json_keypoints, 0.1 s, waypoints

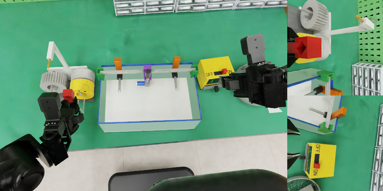R 469 -263 239, 57 8 -82, 15 -99 0, 32. L 468 284 178, 86 -3 -51, -4 -100 0, 18. Camera 151 58 862, 41 -4 -91, -10 -99 0
{"right": {"points": [400.2, -272.5, 337.1, 464.9, -237.2, 239.0, 472.5, -288.3, 239.3]}, "left": {"points": [364.5, 287.8, 238.7, 467.0, 265.0, 177.4, 468.5, 302.9, 177.6]}}

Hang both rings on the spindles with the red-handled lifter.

{"right": {"points": [396.0, -268.4, 342.6, 460.8, -232.9, 244.6, 468.5, -284.2, 244.8]}, "left": {"points": [364.9, 287.9, 238.4, 467.7, 274.2, 177.2, 468.5, 294.2, 177.3]}}
